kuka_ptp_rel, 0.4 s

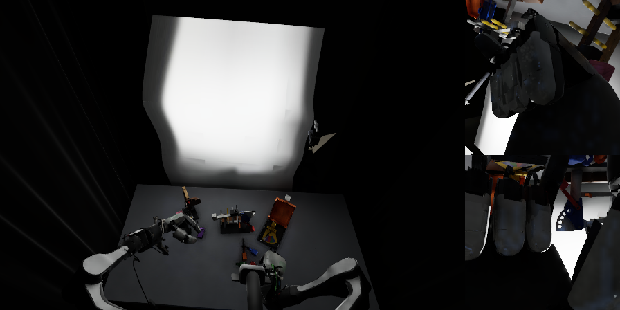R joints -53 -79 37 82 94 -91, 338 -90 36, 36 62 -70, -85 53 3, 36, tips 31 107 75, 33 44 81, 25 75 10, 40 75 -2, 55 74 -17. L joints 52 -45 69 34 -29 -53, 406 189 169, -6 -99 13, 88 -11 -46, 44, tips 33 -109 71, 34 -39 74, 16 -73 11, 30 -72 -4, 44 -72 -18. Camera -44 45 1166, 68 1 -73, 5 -100 3

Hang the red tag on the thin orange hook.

R: PTP_REL {A1 -0.31, A2 -2.18, A3 2.92, A4 -0.40, A5 -1.24, A6 0.58}
R: GRIP(42.8)
L: GRIP(42.4)
